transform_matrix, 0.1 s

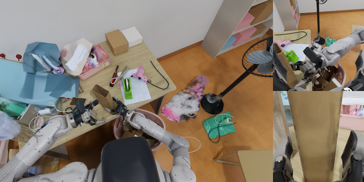R 465 178 889, 45 87 22, 88 -47 4, 87. L 334 161 1093, 40 -92 0, -92 -40 0, 125. Camera 48 -29 1874, 47 1 -89, 3 -100 0
right matrix: -0.138 0.884 0.447 0.465 -0.179 -0.466 0.866 0.178 0.974 0.039 0.223 0.889; gripper: 0.087
left matrix: -0.004 -0.918 0.396 0.334 -0.001 -0.396 -0.918 0.161 1.000 -0.004 0.001 1.093; gripper: 0.125

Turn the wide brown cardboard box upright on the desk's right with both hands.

right matrix: -0.138 0.884 0.447 0.465 -0.180 -0.466 0.866 0.177 0.974 0.039 0.224 0.888; gripper: 0.088
left matrix: -0.004 -0.918 0.397 0.334 -0.001 -0.397 -0.918 0.161 1.000 -0.004 0.001 1.093
